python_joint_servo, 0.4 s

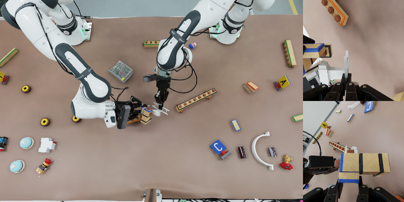R joints 7 45 26 -92 56 133 -67, 563 -24 127, -19 82 -54, 70 -28 -66, 31. L joints -45 31 -2 -112 104 148 -18, 545 68 96, 77 -8 -63, -53 48 -70, 5. Camera 861 37 1038, -35 -2 -94, -1 100 -2
right.servo_j([0.124, 0.792, 0.459, -1.605, 0.981, 2.326, -1.168])
right.gripper.move(0.031)
left.servo_j([-0.783, 0.544, -0.031, -1.962, 1.809, 2.589, -0.308])
left.gripper.move(0.005)

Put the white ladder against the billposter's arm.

right.servo_j([0.122, 0.781, 0.458, -1.618, 0.980, 2.324, -1.165])
right.gripper.move(0.000)
left.servo_j([-0.812, 0.540, -0.038, -1.957, 1.803, 2.533, -0.336])
left.gripper.move(0.000)
